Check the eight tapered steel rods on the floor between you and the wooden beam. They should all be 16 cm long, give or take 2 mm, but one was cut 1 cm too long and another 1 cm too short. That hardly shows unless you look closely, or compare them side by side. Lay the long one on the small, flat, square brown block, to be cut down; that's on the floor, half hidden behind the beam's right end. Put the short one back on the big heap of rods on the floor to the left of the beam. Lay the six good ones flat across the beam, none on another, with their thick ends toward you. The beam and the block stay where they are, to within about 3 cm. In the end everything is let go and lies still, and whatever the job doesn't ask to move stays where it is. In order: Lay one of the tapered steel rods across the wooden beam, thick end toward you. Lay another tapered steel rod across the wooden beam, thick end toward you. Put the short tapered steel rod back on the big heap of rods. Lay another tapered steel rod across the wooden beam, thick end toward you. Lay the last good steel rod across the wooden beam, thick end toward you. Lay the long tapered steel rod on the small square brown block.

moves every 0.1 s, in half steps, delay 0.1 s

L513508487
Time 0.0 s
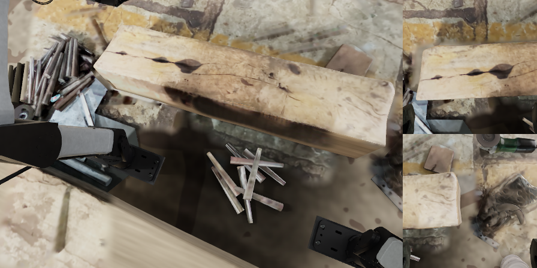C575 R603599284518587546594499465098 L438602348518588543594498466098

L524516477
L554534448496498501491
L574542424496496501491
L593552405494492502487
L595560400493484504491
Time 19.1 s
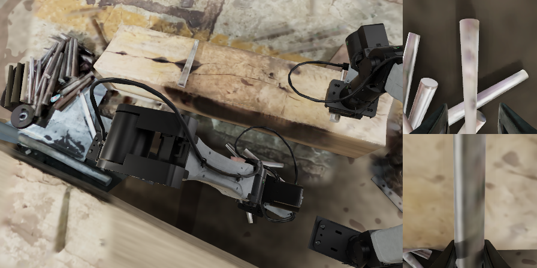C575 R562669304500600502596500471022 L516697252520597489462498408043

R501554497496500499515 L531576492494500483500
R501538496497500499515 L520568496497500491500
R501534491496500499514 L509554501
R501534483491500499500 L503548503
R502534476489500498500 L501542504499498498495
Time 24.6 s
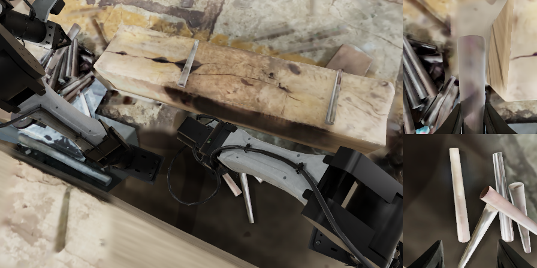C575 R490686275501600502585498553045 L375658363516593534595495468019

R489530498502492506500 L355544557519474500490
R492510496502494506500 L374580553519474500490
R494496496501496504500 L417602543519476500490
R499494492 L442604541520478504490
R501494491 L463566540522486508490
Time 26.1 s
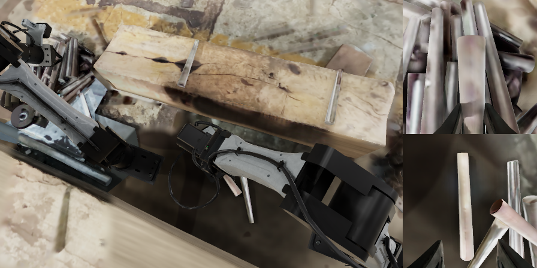C575 R489690275499600503583499556045 L351694370510591540599494489019

L491464511508500506490
L492474509506500504490
L497488503
hold
L501508496
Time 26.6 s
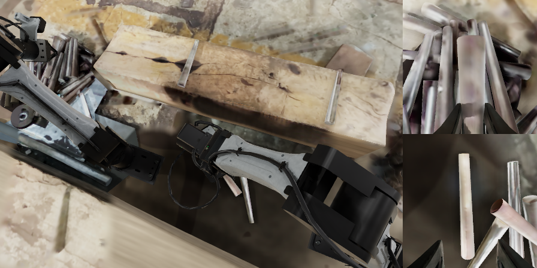C575 R489690274499600503583499556045 L349688372508589545599497489019

L501508497
L501508497
L501508497
L501508497
L501508497
L501508497
L501508497
L501506497
R506508487 L501524497
R513516475 L501544497
R517536463 L501558497
R513548462501500504500 L503568497
R499564479504500507500 L504562494
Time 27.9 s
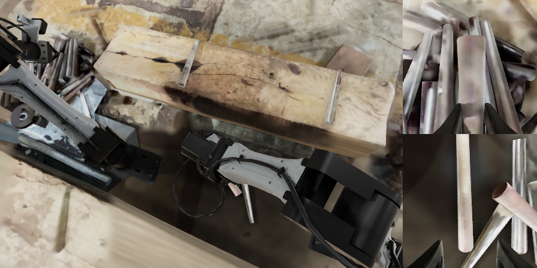C575 R494695267502600501582498558045 L349693372508589544599497489019

R489572498505502509500 L503552495
R480570511505504509500 L501544497
R487572511501504504500 L501542497
R496564506 L503536497500500500518
R497556505 L504528494498500501518
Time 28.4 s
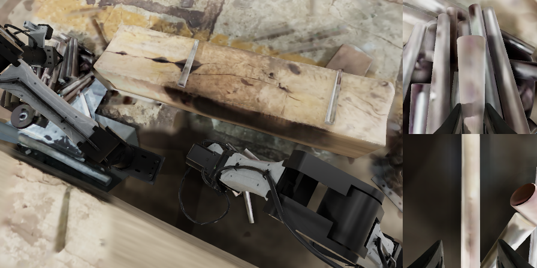C575 R493705266499600503581499558045 L349698372508589545599497489020

R497552505 L506524494497500499516
R499552504 L511526488
R501546504500502500494 L512526485494500496500
R503540503500502500494 L512528485494500496500
R503530503500502500460 L514528485494500496500
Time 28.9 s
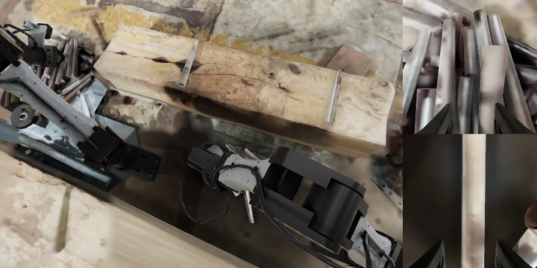C575 R492710267498600503581500558040 L348698374506588547599499489036

R504526501499502498461 L512526485494500496500
R508526499499502496482 L511526484492500496500
R508528497497502497487 L509524484492500496500
R508528497497502497487 L509524484491498497500
R508528497497502497487 L509524484491498497500
R508528497 L509524484491498497500
R508528497 L510522486491500497500
R508528497 L510524486492500496500
R508528497 L510522486492500496500
R508528497 L510522486491498497500
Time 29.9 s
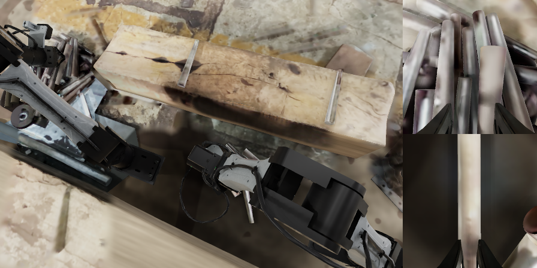C575 R492709268497600504582500558014 L348698374507588548599498488036

R508528497 L509522484491498497500
R508528497 L509522484491498497500
R508528497 L510522486491500497500
R508528497 L508522487491500499500
R508528497 L508522487491500499500
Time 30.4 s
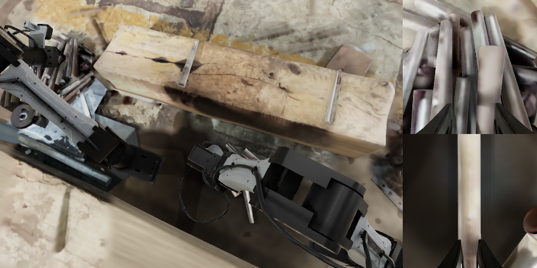C575 R492709268497600504582500558014 L349698374508587548599498488036

R508528497 L508522487491498499500
R508528497 L508522487491498499500
R508528497 L508522487491498499500
R505520496497502497520 L508522485491498499500
R503514495497502497520 L508522485491498499500
R503520495497502497517 L506522485491498499500
R503526495 L506522485491498499500
R503528497 L506520485491498499500
R503530497 L508522485491500499500
R504528499 L508522487489500499500
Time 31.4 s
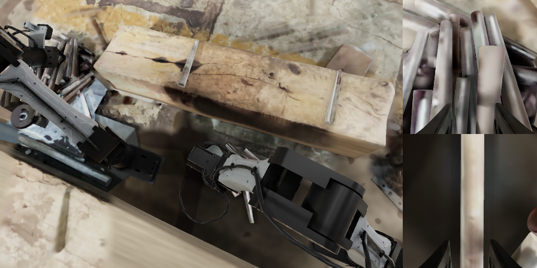C575 R492710267498600503581500558033 L349698374508587548599498488036

R502526499 L508522487491500499500
R500522500499502498468 L508522487491498499500
R500520500499502498468 L506522485491498499500
R500520500499502498484 L508522485491498499500
R500520500499502498483 L508522485489500499500
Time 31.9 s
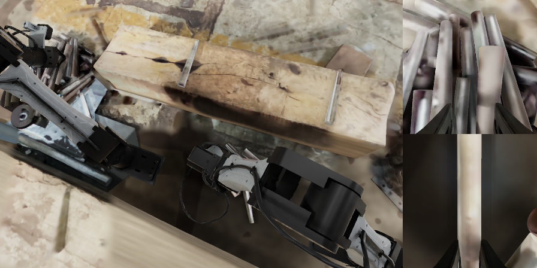C575 R492710267498600504582499558018 L349698374508587549599497488036

R499520498499502498483 L508522487489500499500
R499520498 L508522485489498499500
R499520498 L506522485489498499500
R503520497 L505522484489498499500
R504520499 L505522484489498499500
R504520499 L505520484489498499500
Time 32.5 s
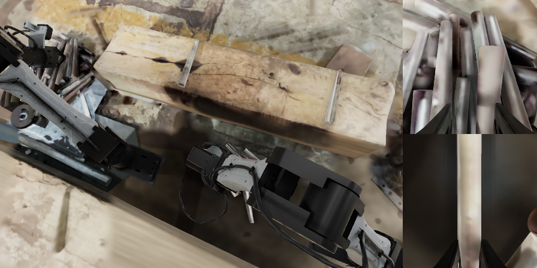C575 R492710267499600504582499557018 L349698374508587549599497488036

R504520499 L506520485489498499500
R504520499 L506522485489498499500
R504520499 L506522485489498499500
R504520499 L506520485489498499500
R504520499 L505522484489498499500
R504522499497500499519 L505522484489498499500
R504524499497500499519 L505522484489498499500
R504526499499500498516 L506520485489498499500
R503512501 L506522485489498499500
R499500503 L506522485489498499500
R499494503 L505522484489498499500
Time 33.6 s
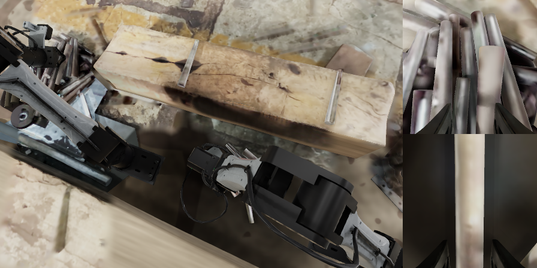C575 R492713266500600503582499557036 L349698374508587549599497488036

R497494503 L505522484489498499500
R499496503 L505522484489498499500
R499496503 L506522485489498499500
R497494503 L506522485489498499500
R497494503 L506522485489498499500
R499496503 L505520484489498499500
R499496503 L505522484489498499500
R499496503 L505522484489498499500
R499496503 L506520485489498499500
R499496503 L506522485489498499500
R499496503 L506520485489498499500
R499496503 L505522484489498499500
R499496503 L505522484489498499500
R499496503501502502465 L505522484489498499500
R499496503501502502465 L506520485489498499500
R501496502501500502481 L506522485489498499500
R501496502500500500481 L506522485489498499500
R501496502500500500481 L505522484489498499500
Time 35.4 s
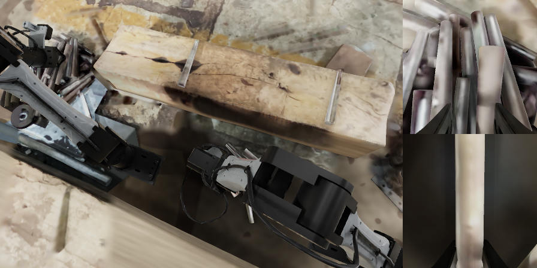C575 R492713266499600503582499557020 L349698374508587549599497488036

R501496502 L505522484489498499500
L505522484489498499500
L506522485489498499500
L506520485489498499500
L506520485489498499500
L505522484489498499500
L505520484489498499500
L505522484489498499500
R498496501 L506522485489498499500
R498496501 L506522485489498499500
R498496501 L506520485489498499500
R498496501 L505522484489498499500
R498498501 L505522484489498499500
R497498503 L506522485489498499500
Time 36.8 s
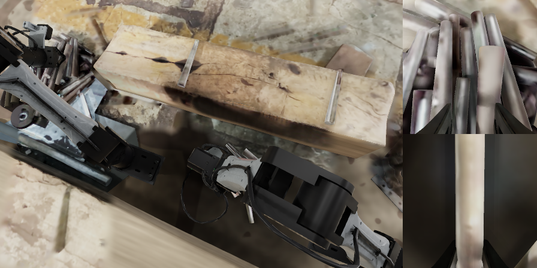C575 R493713266500600503582499557020 L349698374508587549599497488036

R497498503 L506522485489498499500
R496498501 L506520485489498499500
R496484501 L506502481489498499500
R496468501 L509484478489498499500
R499432503 L518434471487500500500
R500404500 L526382466487502500500
R508364504498510501490 L540322468489506504500
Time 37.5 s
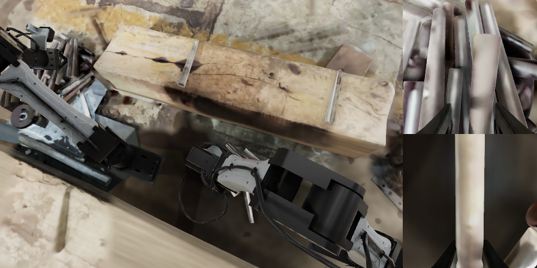C575 R491704267498600504582500557020 L353699368512591540599491490036

R515340506497520497490 L542270482496510512500
R533328516496532495490 L575272477496512514500
R548326530494544494490 L612304464491514510500
R582346550493554492490 L652360449483516506500
R608366563490558489490 L670396441478514503500
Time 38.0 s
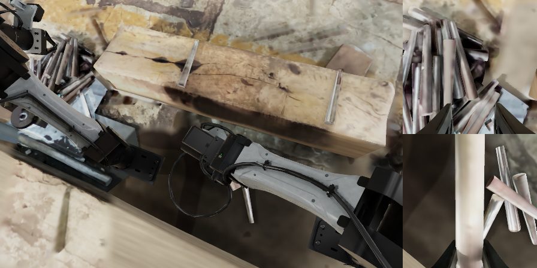C575 R495669273494600506591503541020 L367665363509593535598498482036

R631404576488562489490 L678428440478512503500
R641430586486562490490 L673440444481508506500
R643460593489558493490 L669450445484506510505
R639476601490556495490 L666454448487504511506
R634492605493550498490 L663456451487502511500
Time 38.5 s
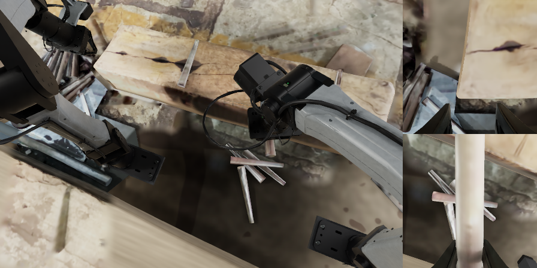C575 R524654294500600503600500497020 L406660352511598516595495468041

R631506612494544500490 L661458452489498510500
R618536606492532501490 L659462453491494510500
R607558599489524499490 L660464448492492509500
R564568565492510501490 L652464451496488508500
R527570544 L643462456498486507500
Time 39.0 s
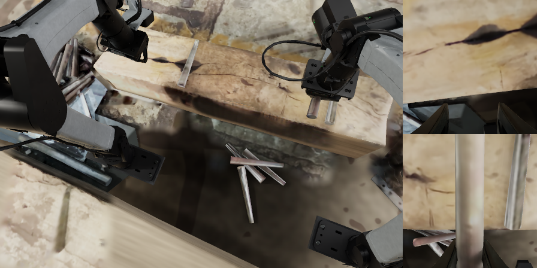C575 R551657314502600501594498467020 L443659342506600503590496457041

R497550522499492503490 L607460474503482503500
R490538514499492503490 L577460491506480500500
R490534508496494501490 L534464501508480499500
R491532505494494502490 L513464506510486499500
R492532503494496502490 L505464509510490499500
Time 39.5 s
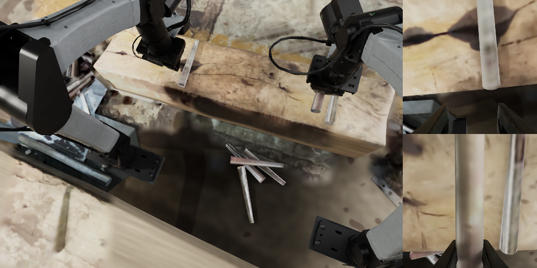C575 R552660316502600503595499469020 L457658337503600500593498462041

R492528501494496502490 L506464511509494497500
R494516500 L506464511509498497500
R496506501 L506464511511498496500
L505470509509500497500
L503478503508500497500
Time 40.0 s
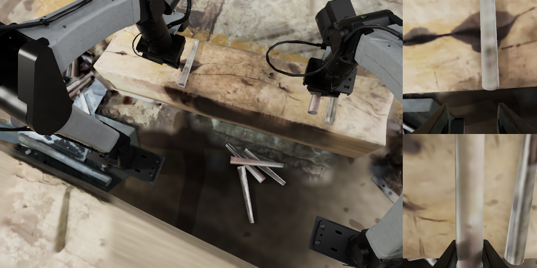C575 R551664316501600501596500471020 L458656338502600502593498465041

L501482502506500498500
L501488502
L501496502
hold
hold
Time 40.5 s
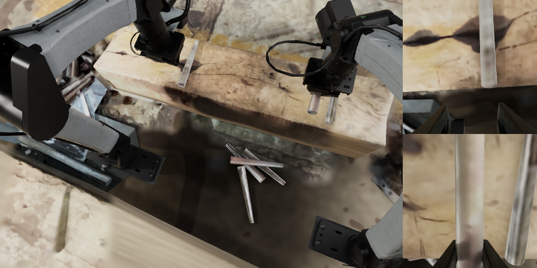C575 R551664316501600501596500471020 L458654338503600504594498465041

hold
R499520498
R499542498
R499562498
R499572503
R499558509
R498540513
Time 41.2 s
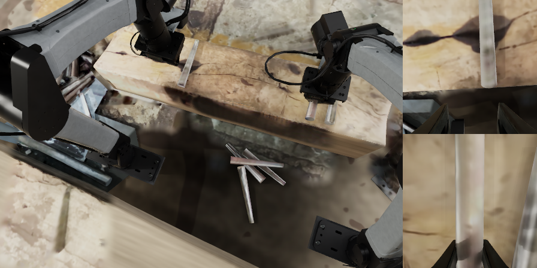C575 R551674314501600497596498471020 L458654338503600504593498465041

R496516514507500502517 L516502486500504500500
R498502513506500500517 L531504473500510500500
R498482507503500501515 L566506438500526500500
R499464503 L589508409500538500500
R503422501 L610512383500554500500
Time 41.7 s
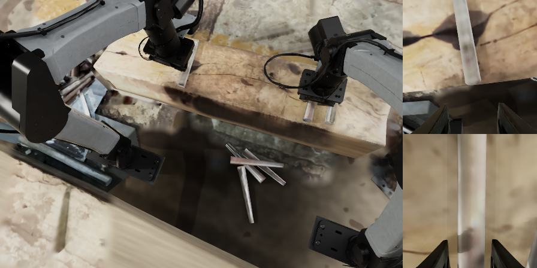C575 R551676316501600499596499471035 L468654330504600504587499451041

R504386499 L618516376498564501500
R540376474502500499505 L618524376498572501500
R577380447502500499505 L622532379499578503500
R615416417497502499505 L630542384498584501500
R636450401493502498500 L635546387499588498500
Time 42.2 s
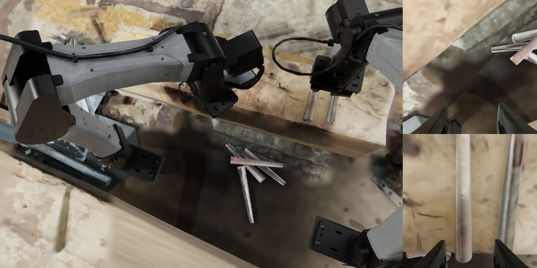C575 R559656314500600504595501470041 L493657302504600501550499413041

R608482413491498499500 L632566392499586498500
R573492435492492501500 L629582393499584498500
R533494466496490499500 L605612412497572499500
R513494481498492501500 L586630429497562499500
R504494486 L554616461497542497500
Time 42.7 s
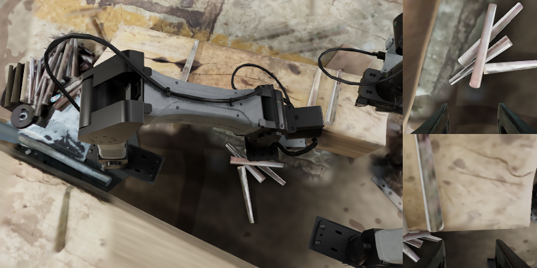C575 R574654303501600500595499470042 L516674281503600500500500400041

R502494487 L538592481496526495500
R502492487 L525550494497514492500
R502492487 L514530497496508495500
R502492489 L499524498496506501500
R502496493 L491526499497504505500
